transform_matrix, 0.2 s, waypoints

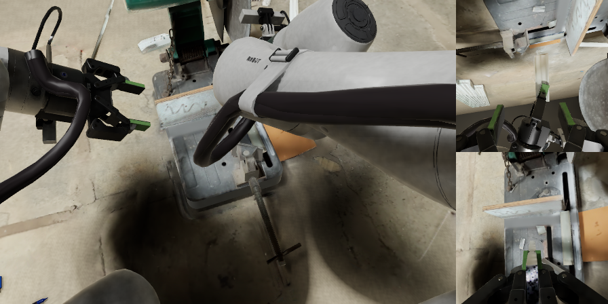R 482 0 288, 38 40 -83, 31 -90 -29, 11. L 390 177 353, 26 -73 -63, 97 22 13, 75. Camera -2 5 846, 52 3 -86, 1 -100 -3
right matrix: 0.868 0.314 0.385 0.482 0.150 -0.905 0.399 0.000 0.473 -0.289 -0.832 0.288; gripper: 0.011
left matrix: -0.047 0.966 0.255 0.390 0.646 0.224 -0.729 0.177 -0.762 0.130 -0.635 0.353; gripper: 0.075

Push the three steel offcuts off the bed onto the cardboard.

right matrix: 0.861 0.324 0.393 0.502 0.198 -0.924 0.327 -0.010 0.469 -0.204 -0.859 0.258; gripper: 0.000
left matrix: -0.068 0.969 0.236 0.370 0.715 0.212 -0.666 0.216 -0.695 0.123 -0.708 0.383
